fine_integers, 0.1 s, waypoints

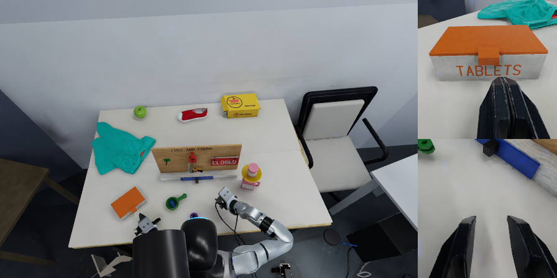R 302 -84 65, 58 57 -58, 71 -71 0, 29. L 241 292 43, 78 60 -16, 61 -79 1, 0. Camera -82 -23 1177, 55 -2 -84, -5 -100 -1
30239,-8406,6472,-23260,-9630,-12064,2941,24102,29180,4269,-20092,-6999,-17127,0

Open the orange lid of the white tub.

30214,-8389,6467,-23189,-9611,-12012,3000,23597,30164,3511,-20156,-6961,-16871,0
